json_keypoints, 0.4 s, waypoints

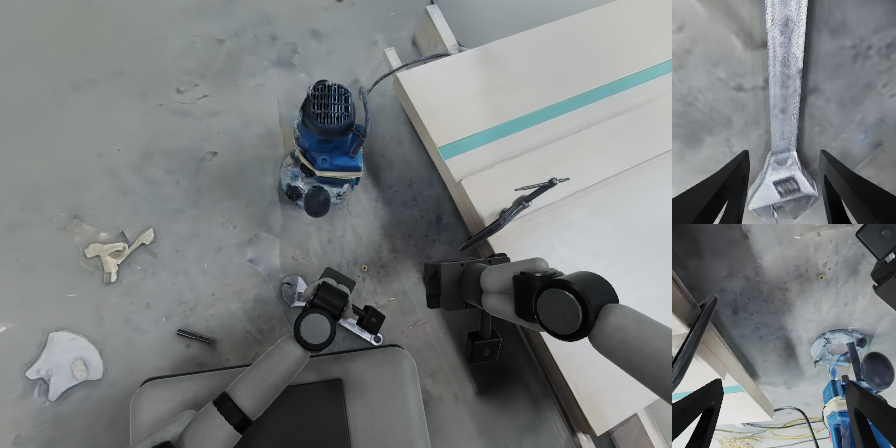R 288 -275 303, 33 0 -94, -1 100 0, 79. L 295 -104 45, -2 0 -100, -82 58 2, 44. Camera 182 8 978, 29 -16 -94, -13 -98 13
{"right": {"points": [248.4, -275.2, 416.6, 288.9, -324.7, 303.7, 288.1, -226.0, 303.3]}, "left": {"points": [297.7, -104.1, 165.2, 269.3, -85.3, 45.8, 321.4, -122.1, 44.7]}}

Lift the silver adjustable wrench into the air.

{"right": {"points": [247.9, -272.8, 416.3, 288.1, -322.7, 303.4, 288.1, -223.7, 303.0]}, "left": {"points": [299.9, -102.0, 164.8, 272.1, -83.0, 45.1, 325.6, -120.2, 44.5]}}
